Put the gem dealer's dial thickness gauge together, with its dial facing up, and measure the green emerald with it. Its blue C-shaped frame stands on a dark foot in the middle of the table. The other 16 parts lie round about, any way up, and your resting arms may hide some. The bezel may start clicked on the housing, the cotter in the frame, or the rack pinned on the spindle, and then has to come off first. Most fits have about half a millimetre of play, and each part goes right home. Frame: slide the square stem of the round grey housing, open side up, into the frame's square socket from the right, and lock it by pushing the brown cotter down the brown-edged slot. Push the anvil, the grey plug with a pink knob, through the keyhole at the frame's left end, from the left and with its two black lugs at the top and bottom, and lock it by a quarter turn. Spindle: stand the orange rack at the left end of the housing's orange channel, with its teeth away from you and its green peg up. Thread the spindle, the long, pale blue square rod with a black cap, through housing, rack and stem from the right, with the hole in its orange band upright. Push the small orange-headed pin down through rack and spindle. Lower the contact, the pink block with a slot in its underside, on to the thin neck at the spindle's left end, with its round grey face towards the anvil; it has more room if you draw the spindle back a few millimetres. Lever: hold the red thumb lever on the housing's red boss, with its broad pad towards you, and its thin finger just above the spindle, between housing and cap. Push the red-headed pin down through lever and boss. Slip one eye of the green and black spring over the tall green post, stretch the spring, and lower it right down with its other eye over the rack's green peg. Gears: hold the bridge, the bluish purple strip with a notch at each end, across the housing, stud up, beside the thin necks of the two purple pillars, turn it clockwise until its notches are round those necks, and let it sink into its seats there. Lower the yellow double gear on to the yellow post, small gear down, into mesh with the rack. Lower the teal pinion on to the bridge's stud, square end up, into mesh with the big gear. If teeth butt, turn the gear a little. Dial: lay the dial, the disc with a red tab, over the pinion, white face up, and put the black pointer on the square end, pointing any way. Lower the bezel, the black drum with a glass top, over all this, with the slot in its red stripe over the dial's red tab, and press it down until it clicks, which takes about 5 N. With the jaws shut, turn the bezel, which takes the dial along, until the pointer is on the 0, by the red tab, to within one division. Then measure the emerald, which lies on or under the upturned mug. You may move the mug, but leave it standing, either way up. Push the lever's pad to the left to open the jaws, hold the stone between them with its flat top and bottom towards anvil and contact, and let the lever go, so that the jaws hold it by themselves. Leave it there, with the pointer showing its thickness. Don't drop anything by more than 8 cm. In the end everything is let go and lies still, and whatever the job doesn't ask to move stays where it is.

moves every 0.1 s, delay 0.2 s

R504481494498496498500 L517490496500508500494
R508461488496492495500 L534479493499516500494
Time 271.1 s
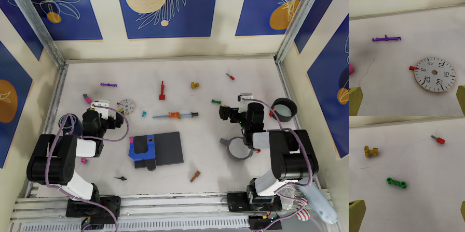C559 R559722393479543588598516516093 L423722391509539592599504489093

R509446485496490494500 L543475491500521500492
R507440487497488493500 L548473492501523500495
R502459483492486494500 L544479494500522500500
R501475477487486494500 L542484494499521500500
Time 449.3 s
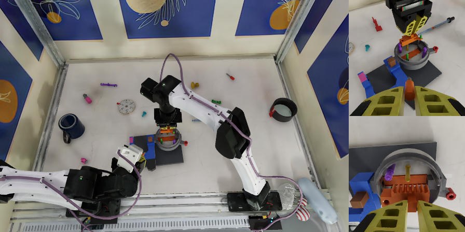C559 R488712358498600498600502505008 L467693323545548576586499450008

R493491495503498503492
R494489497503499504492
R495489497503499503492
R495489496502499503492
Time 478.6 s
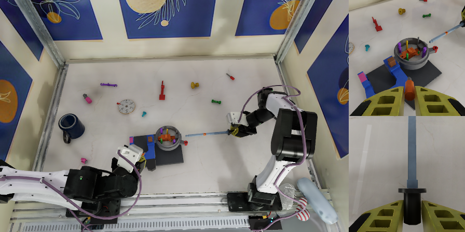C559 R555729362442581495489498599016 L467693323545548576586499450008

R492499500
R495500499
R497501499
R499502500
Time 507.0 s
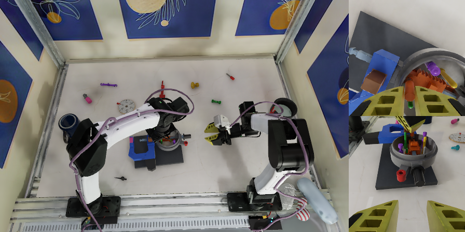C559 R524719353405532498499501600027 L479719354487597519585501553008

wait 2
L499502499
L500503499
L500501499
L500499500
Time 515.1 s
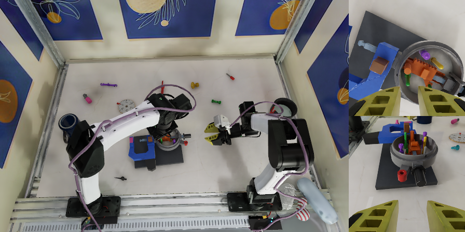C559 R524719353405532499499501600027 L481712353488597520584500554016

R515506538496505486505 L499501499
R516511535494505484505 L499501499
R515512533493506484500 L499501499
R516513533493506483500 L499501499
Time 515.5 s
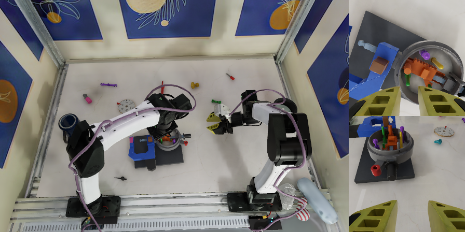C559 R527717365408540503502498600029 L481712353488597520584500554016

R517515534493507483500 L499501499
R517515534493507484500 L499501499
R518518534493507484500 L499501499
R518519535493507483500 L499501499
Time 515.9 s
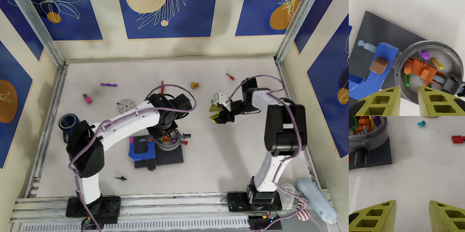C559 R532719379416554507507499600031 L481712353488597520584500554016

R518519534493507484500 L499501499
R518520534493508484506
R518520532494508484506
R517520531494507485500
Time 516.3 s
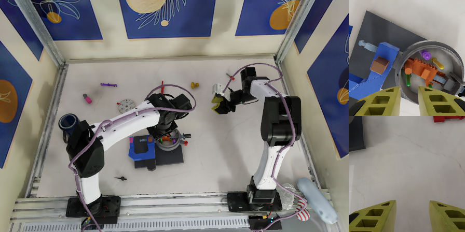C559 R536722392426566510513499599032 L480712353487597520584500554016

R513517520495505488500
R511517516495505490500
R509516512495504491500
R509515515495504491500
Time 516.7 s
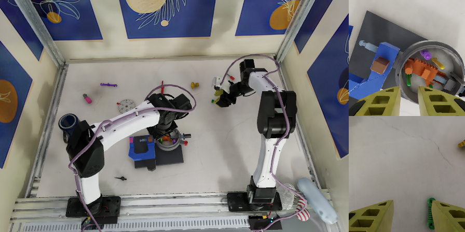C559 R540725402434574512517499598036 L480712353487597520584500554016

R507514513496504492500
R507513510496504493500
R506513507496503494500
R505512508497503494500
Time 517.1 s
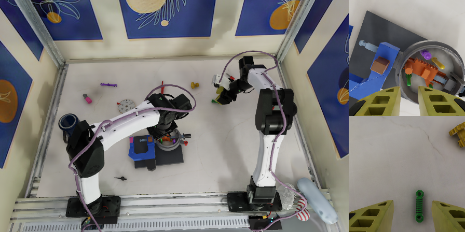C559 R543728406440579513520500598036 L480712353487597520584500554016

R504512508497503495500
R503511507497503495500
R502510507497502496500
R502509504497502496500
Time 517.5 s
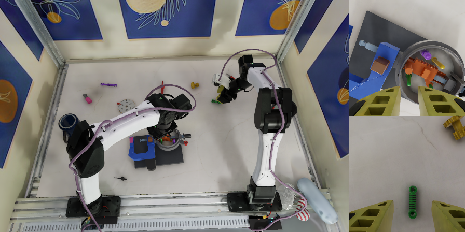C559 R545730409443581513522500597036 L480712353487597520584500554016

R500509501497501497500
R500509499498501498500
R499508500498501498500
R499508500
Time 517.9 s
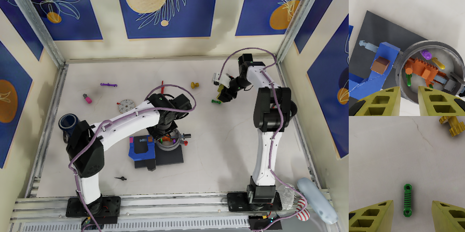C559 R545730411445583513523500597036 L480712353487597520584500554016

R499508500
R499507500
R498505500
R497503501
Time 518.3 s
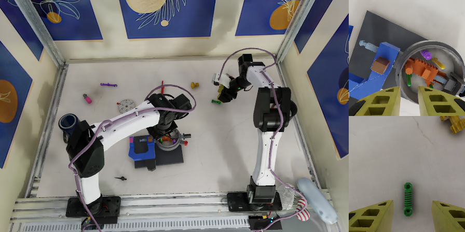C559 R546731410446583512524501597036 L480712353487597520584500554016

R497501501
R498500501
R500499502
R501499502
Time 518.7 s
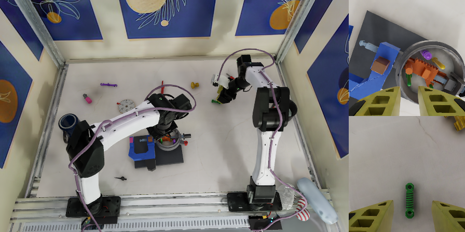C559 R545732410447584511524502597036 L480712353487597520584500554016

hold
R501499502
R500499502
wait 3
R498504504503500500500
R496509506505501501500
R494514503504501501500
R492519496
R492516494
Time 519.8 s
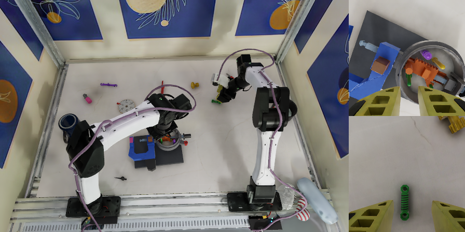C559 R545733412447583514524499597036 L480712353487597520584500554016

R492514495
R494512496
R494512497
R494513496
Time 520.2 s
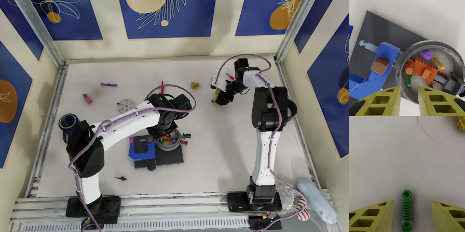C559 R544737411446583515525498597036 L480712353487597520584500554016

R494515495
R495515494
R496516492497499500500
R496516492496499500500
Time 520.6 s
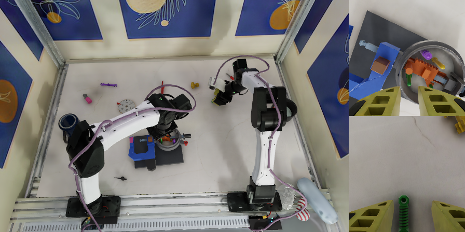C559 R542739412446583517525496597036 L480712353487597520584500554016

R496514492497499500500
R496511492
R497507493
R497506493
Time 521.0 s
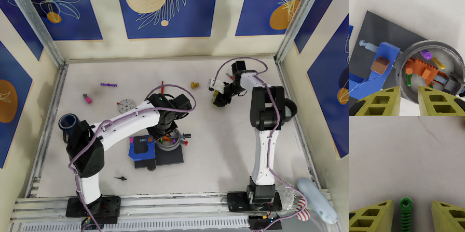C559 R542741412446583515524498597036 L480712353487597520584500554016

R498506493
R498506493
R498505494
R498503496
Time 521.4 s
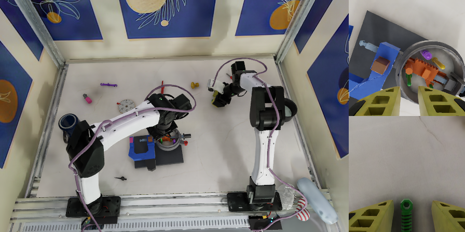C559 R541742412446583515524498597036 L480712353487597520584500554016

R499503496
R499503495
R500503495
R500503495
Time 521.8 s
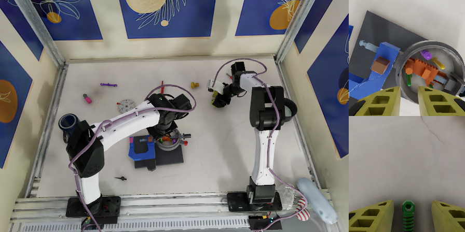C559 R541742411445582515524498597036 L480712353487597520584500554016

R501503495
R501503495
R501503495
R501503495
R501503495
R501503495
R501503495
R501503495
R501503495
R501503495
R501503495
R501503495
R501503495
R501503495
R501503495
R501503495498500499464
R501503495498500499464
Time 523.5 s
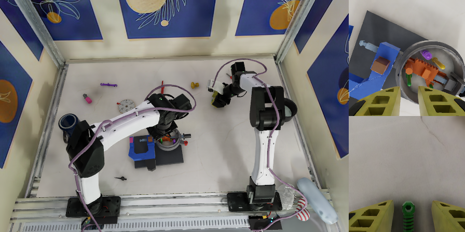C559 R541742412445582515524498597036 L480712353487597520584500554016

R502503497498500498486
R502503497499500498490
R502502497499500498490
R502502498499500498490
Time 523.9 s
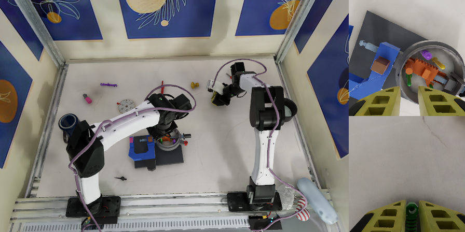C559 R540742411444582515524499597011 L480712353487597520584500554016

R496489496
R490474495499498498490
R476472490499495498490
R464469488499492500490
R459467490500491501490
R457466492501491502490
R458465496503492503490
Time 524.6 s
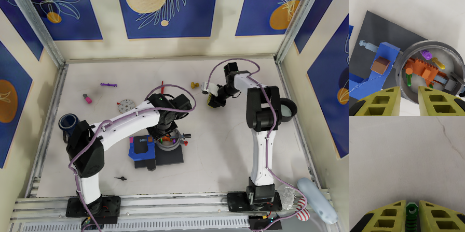C559 R533742407447585508517501598011 L480712353487597520584500554016

R460466498503493504490
R459469498503493504490
R457471498503493504490
R458475497502493504490
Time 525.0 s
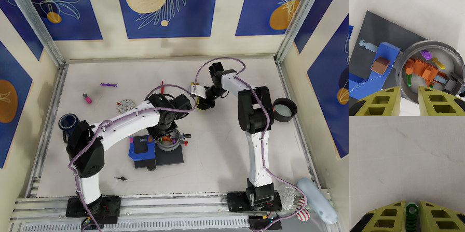C559 R520740402448585501506502600011 L480712353487597520584500554016

R457480495500493504490
R456485495499493504490
R458492494498493503490
R460497492497493503490
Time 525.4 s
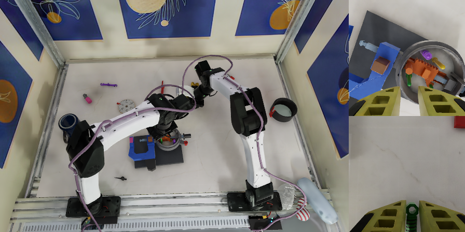C559 R506735399448585498496499600011 L480712353487597520584500554016

R464497493498494503490
R468495495498495503490
R473493498499496503490
R482491502499498503490
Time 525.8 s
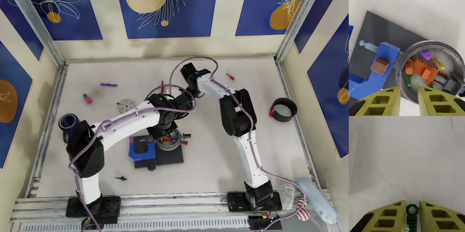C559 R494737395449585492486501599011 L480712353487597520584500554016

R488496503499499503490
R492499503498500503490
R492501504499500504490
R491500504499500504490
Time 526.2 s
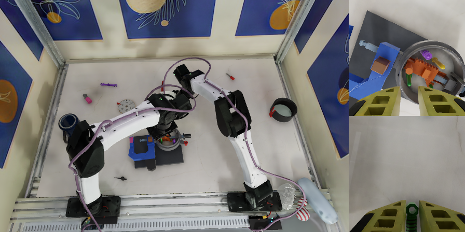C559 R489739394449586490483501598011 L480712353487597520584500554016

R491499505500500504490
R491500506500500505490
R492501506501500505490
R492501506501501505490
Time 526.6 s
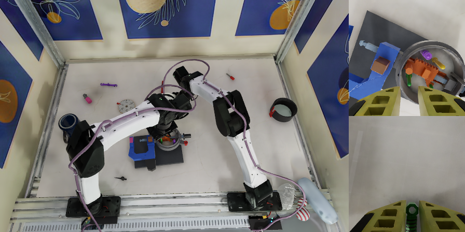C559 R489741393450586488482503598011 L480712353487597520584500554016

R492499506501501505490
R493498506500500505490
R493498505500500504490
R494498505500500504490
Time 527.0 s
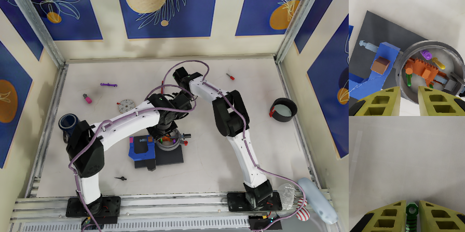C559 R489742393450586488482503598011 L480712353487597520584500554016

R494498505500500504490
R494498505500500504490
R494498504500500504490
R494498504500500504490
R496498504500501503490
R498498503
R499498502
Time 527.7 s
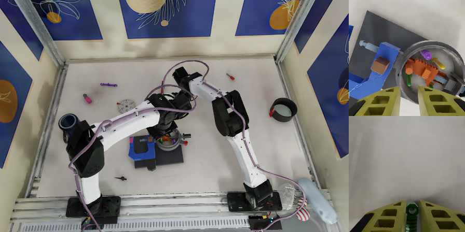C559 R488742394448585488482503598011 L480712353487597520584500554016

R500498502
R500498501
R501498501
R501498501
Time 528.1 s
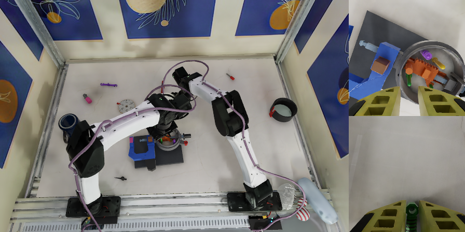C559 R487742394447584488483503598011 L480712353487597520584500554016

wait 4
R500499500500500500514
R500499500500499500511
R500499500500500500509
hold
hold
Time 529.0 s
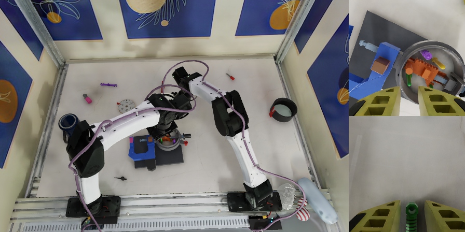C559 R487742394447584488483503598022 L480712353487597520584500554016

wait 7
R500487500
R500474500
R512467497501501501500
R526465492500503501500
R535463487499504501500
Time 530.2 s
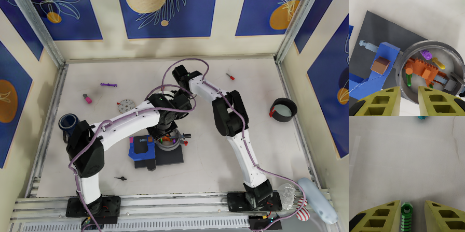C559 R486740396446584490483501598022 L480712353487597520584500554016

R541457486501506503500
R540456485503507505500
R539460481504508506500
R525468487505505506500
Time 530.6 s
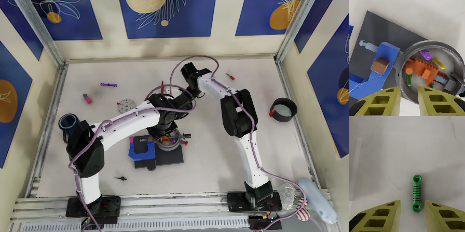C559 R496733393446584491489504599022 L480712353487597520584500554016

R522470487506507506500 L501498504500505500500
R522470484507509507500 L502496508500510500500
R528468477506511507500 L504494512500514500500
R521467486507510507500 L505493512501513499500
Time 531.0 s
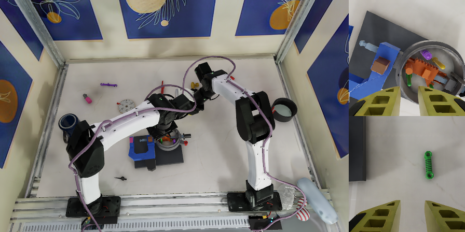C559 R507727387443582496496503600022 L480712353487597520585501552016

R518466488508511508500 L506493515501514498500
R518470482507513508500 L508493517502516497500
R523471472505515508500 L510492519502518496500
R517473481506511507500 L512493517502514496500
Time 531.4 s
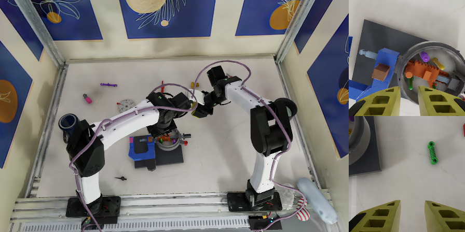C559 R514720381440580505507500600022 L480712354487597520591504541016

R513471482508512508500 L513493518502516495505
R512474478507514508500 L514495519502518495505
R515477471505515508500 L514495520502518495500
R514472470507518509500 L515496521502520494500
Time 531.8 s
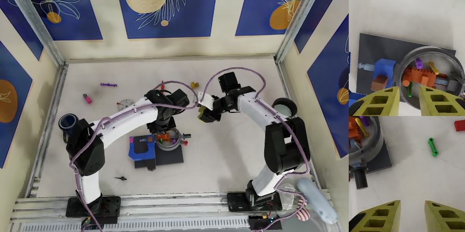C559 R520714373437576515520497598022 L480711357490597521596504528019

R512472471508519509500 L517496522502522494500
R510478473507518508500 L517496521502520494500
R508480473506520507500 L517496522502521494500
R504482471506521507500 L518496523503523493500
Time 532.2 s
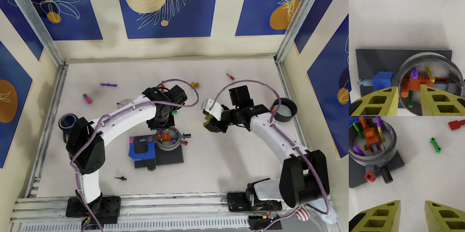C559 R524708363435571526533497594022 L480712361493597522599504513020

R503486472505519505500 L517496522503521493505
R502486473506521506500 L518496523503521493506
R501488473505523506500 L518497523503522493500
R501493474504523506500 L518497522503521493500
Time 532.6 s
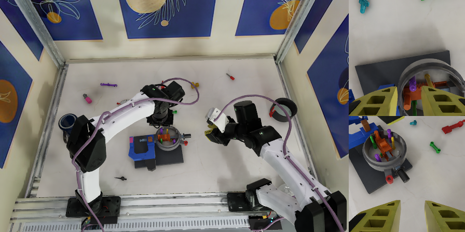C559 R525701351434565539548496588022 L481713365497598522600504495022

R499492477504525506500 L518496522503521493500
R499496479503528506500 L519495523503521493500
R499499479503529505500 L520496523503521492500
R499500484504532506500 L519496523503521492500
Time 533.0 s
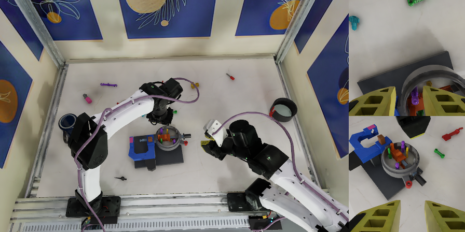C559 R520696339434558548557496582022 L482715368501598520597504477025

R498499490506534507500 L518496522504521492500
R495496493507534508500 L519496523504521492500
R500494504507531508500 L518494520504517492500
R494486506508528511500 L518494520504516492500
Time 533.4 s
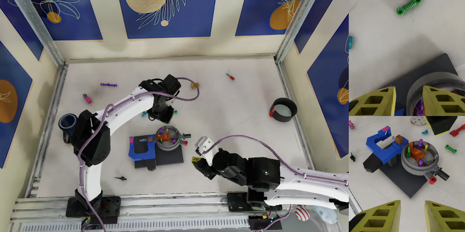C559 R511697323440557555566498575022 L483717373506598518591502458025

R486482504509525513500 L518495521504517492500
R476482495509521513500 L519496522504519492500
R481485498508517511500 L518495520504516492500
R495486505507514510500 L518497522504519492506
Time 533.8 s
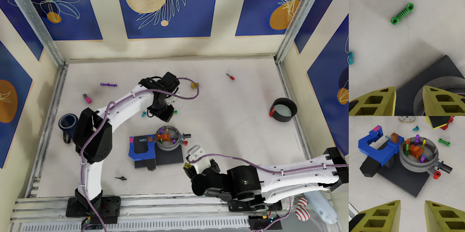C559 R505700319450556566579497562022 L484719376509598517584502445025

R506481510507511510500 L519498525504523492506
R507479510507508509500 L520500530504527492505
R507481509507506507500 L519503530504529492500
R507483508507505505500 L519504528503531492500
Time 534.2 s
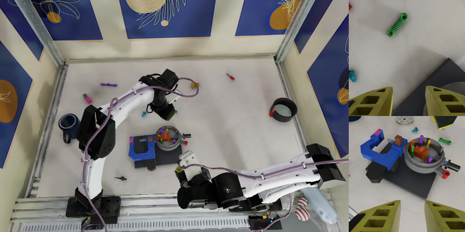C559 R500701317455554571584498555022 L485721380513598515573501432031

R507483507507504505500 L519505526503532492500
R506485507506504504500 L519506524502531492500
R505488506505503503500 L516506520502529493500
R504493505504503501500 L514504514501524494500
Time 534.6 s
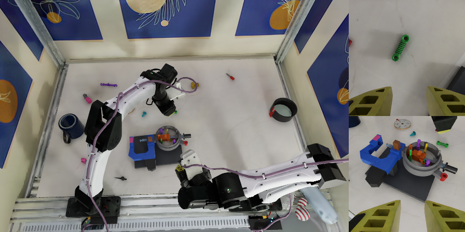C559 R500699318455551573585500553022 L488725389519598512553500415032

R502497503503502500500 L512503510501520494506
L511501508500517494506
L510501507500514494500
L510501508500512494500
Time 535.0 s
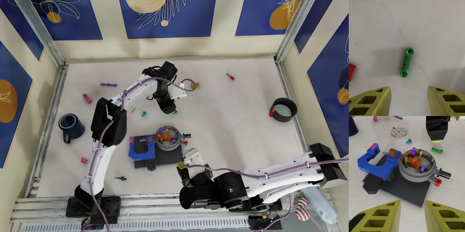C559 R502697319456548576586499551022 L490728393521597508536500407035

L509502507500511494500
L510502507500511494500
L509501507500510494500
L509499505499507494500
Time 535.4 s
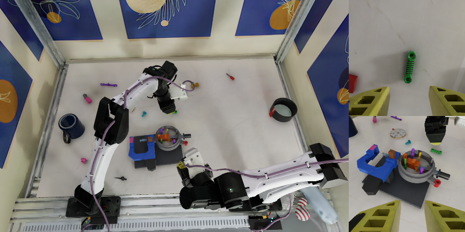C559 R502696319456547577587499550022 L490731395522597506525500403038

L508496504499505494500
L508495503499503494500
L508494502500503494500
L508495502500502494500
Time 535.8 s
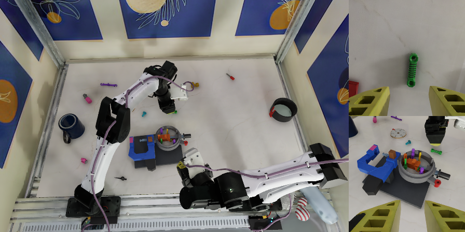C559 R502696319456547577587499550022 L490732396523597504519500402038

L508495502500502494500
L507496503500501495500
L505496504500501496500
L504497504501501497500
